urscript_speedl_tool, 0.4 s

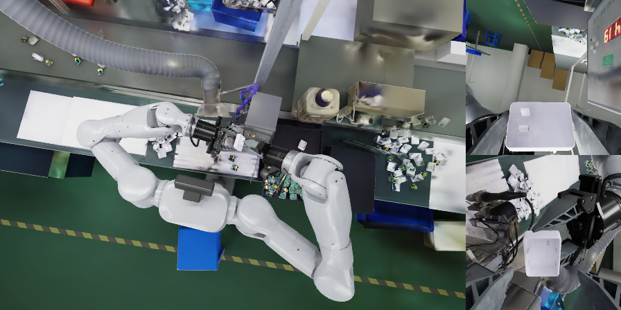R 56 630 93, -70 58 42, -48 -82 32, 54. L 16 663 112, 93 21 -31, 27 21 94, 53. Camera 1142, 0 100 10, 100 0 0

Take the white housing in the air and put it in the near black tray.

speedl(in_tool([0.000, -0.010, 0.083, 0.00, 0.00, 0.00]), a=5) # right
rq_move(87) # right
speedl(in_tool([0.000, 0.000, 0.000, 0.00, 0.00, 0.00]), a=5) # left
rq_move(134) # left
